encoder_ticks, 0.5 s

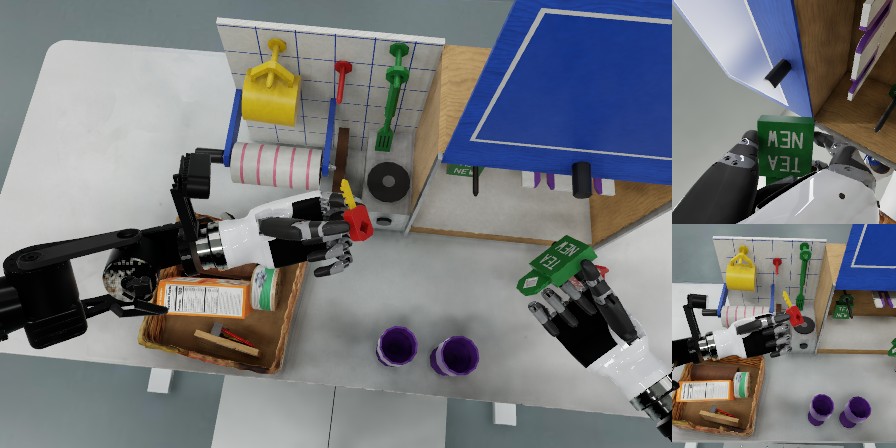R joints -16 -59 71 110 30 18 -9, 357 -242 222, 55 58 60, 58 25 -78, 45, tips -3 134 203, -1 182 211, -20 118 166, -41 124 160, -62 131 156. L joints -55 41 -8 -96 -18 -23 -9, 350 -1 267, -7 -73 68, 66 -55 -51, 23, tips 13 121 201, 14 164 216, 27 115 170, 49 119 164, 70 124 158. Camera 176 0 757, 32 3 -95, 13 -99 1
1861,1374,2855,3294,2394,2256,1945,45,-3,134,203,-1,182,211,-20,118,166,-41,124,160,-62,131,156,1422,2512,1961,955,1838,1781,1945,23,13,121,201,14,164,216,27,115,170,49,119,164,70,124,158

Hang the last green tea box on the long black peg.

1851,1319,2854,3351,2667,2169,1882,0,-3,134,203,-1,182,211,-19,118,166,-41,124,160,-62,131,156,1478,2510,1952,845,1647,1856,1904,0,13,121,201,14,164,216,27,115,170,49,119,164,70,124,158
